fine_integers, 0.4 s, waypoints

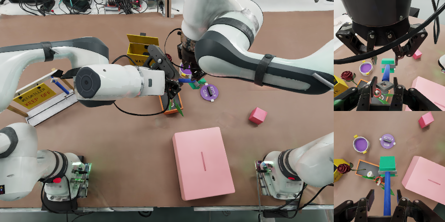R 296 -61 416, 0 0 -100, -84 -54 0, 48. L 263 -13 417, 39 -60 -70, -84 -54 -1, 36. Camera -77 22 1045, 34 0 -94, -1 -100 0
29602,-6139,41595,-27604,14999,-44,4773,26342,-1290,41676,22787,-12568,9688,3554

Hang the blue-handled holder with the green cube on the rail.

29460,-6330,41728,-27621,15048,-22,4752,26290,-1239,41624,22797,-12525,9630,2
